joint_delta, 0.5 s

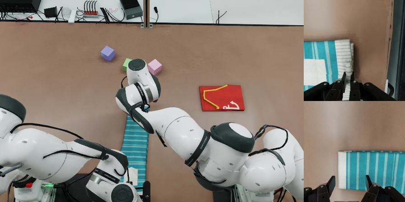R joints -73 -56 117 -97 55 116 117, 352 36 82, -1 -1 -100, -100 -2 1, 65. L joints -81 15 -21 -142 15 155 -26, -110 68 38, 0 0 -100, -100 0 0, 12. Camera -147 -15 1145, 44 -1 -90, 1 -100 2

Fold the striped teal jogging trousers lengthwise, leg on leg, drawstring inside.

R493492499520502497511501 L499517500524512492481488
